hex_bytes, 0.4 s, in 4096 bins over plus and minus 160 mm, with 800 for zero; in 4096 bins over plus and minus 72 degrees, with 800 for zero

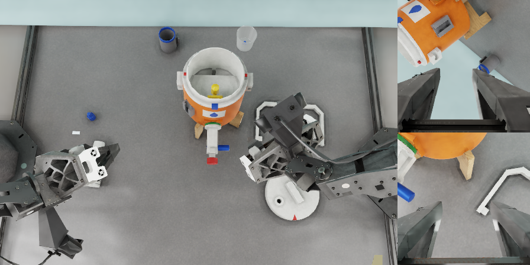R 124 682 195, -35 74 57, 84 -3 55, 42. L -153 587 137, 64 60 49, -70 71 5, 28. Camera 810, 0 96 28, 100 0 0

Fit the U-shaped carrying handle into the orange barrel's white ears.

8BD9FA8266EE74AB225B17EE7FE7E4800800800939
